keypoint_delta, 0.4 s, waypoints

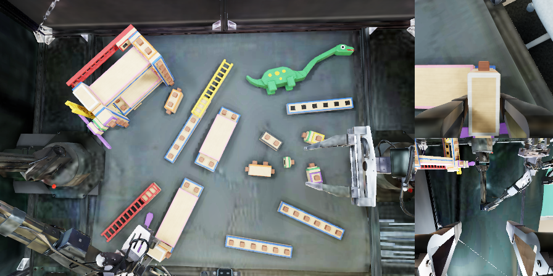R 173 562 2, -100 2 1, -1 -4 -100, 61. L -193 802 -227, 38 92 -12, -45 7 -89, 31. Camera 862, -6 99 10, 100 6 0

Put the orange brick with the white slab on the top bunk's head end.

R500500500 L503497502516497529488501474
